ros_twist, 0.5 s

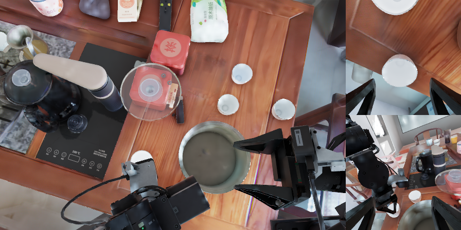R 176 -84 228, 15 99 -7, 93 -17 -32, 73. L 100 81 79, 0 -1 -100, 23 -97 1, 72. Camera 173 38 630, 24 -2 -97, -6 -100 1

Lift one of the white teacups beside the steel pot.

right_twist: {linear: {x: -0.010, y: 0.025, z: -0.009}, angular: {x: 0.04, y: -0.03, z: 0.17}}
right_gripper: {position: 0.072}
left_twist: {linear: {x: 0.000, y: 0.001, z: -0.001}, angular: {x: 0.00, y: 0.00, z: -0.01}}
left_gripper: {position: 0.072}
